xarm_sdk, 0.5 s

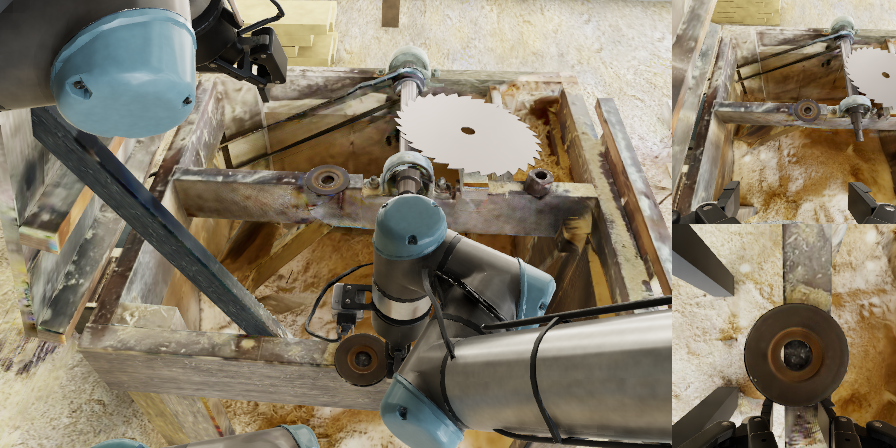R 268 -25 14, 0 0 -100, 100 -1 0, 41. L 374 183 405, 45 1 -89, 2 -100 0, 87. Camera -111 3 753, 65 9 -75, 9 -100 -4
right.set_servo_cartesian([268.2, -25.1, 14.2, 179.8, 0.2, 89.2])
right.set_gripper_position(399)
left.set_servo_cartesian([374.3, 182.6, 404.8, -179.9, -27.0, 1.4])
left.set_gripper_position(843)

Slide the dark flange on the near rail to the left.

right.set_servo_cartesian([270.6, 6.0, 15.3, 179.7, 0.0, 89.2])
right.set_gripper_position(394)
left.set_gripper_position(850)
